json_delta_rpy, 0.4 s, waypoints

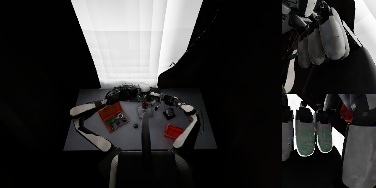R 416 -6 126, -67 72 19, -74 -68 -1, 21, tips 38 93 75, 40 49 82, 18 74 8, 34 71 -5, 48 69 -18. L 412 -2 233, -30 -45 -84, 81 -59 2, 43, tips 28 -104 90, 32 -38 97, 16 -73 20, 28 -76 2, 48 -71 -4. Camera -169 15 1170, 55 1 -83, 2 -100 0

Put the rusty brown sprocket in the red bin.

{"right": {"position": {"x": -0.1, "y": 0.0, "z": 0.0}, "grip": 0.07, "thumb": {"thumb_x": 0.5, "thumb_y": 0.3, "thumb_z": -0.3}, "index": {"index_x": 0.0, "index_y": -0.1, "index_z": 0.1}}, "left": {"position": {"x": 1.4, "y": -0.6, "z": -45.6}, "rotation": {"roll": 0.5, "pitch": 0.1, "yaw": -0.6}, "grip": 0.51, "thumb": {"thumb_x": 0.1, "thumb_y": 0.3, "thumb_z": -0.1}}}
